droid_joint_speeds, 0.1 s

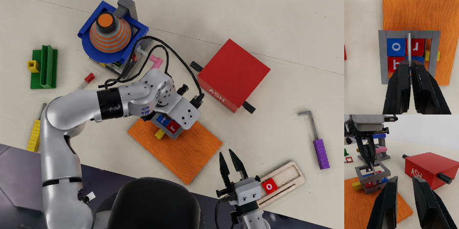R joints 30 -40 3 -34 31 -15 16, 206 -126 117, 85 52 0, 52 -85 1, 18. L joints -94 41 -79 4 -22 33 -64, 276 14 84, -13 -25 -96, -89 46 0, 4. Camera 85 -28 911, 23 5 -97, 21 -98 0

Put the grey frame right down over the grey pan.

[0.00, 0.00, 0.00, 0.00, 0.00, 0.00, 0.00, 0.77, 0.04, -0.04, -0.03, 0.15, 0.04, -0.13, -0.01, 1.00]
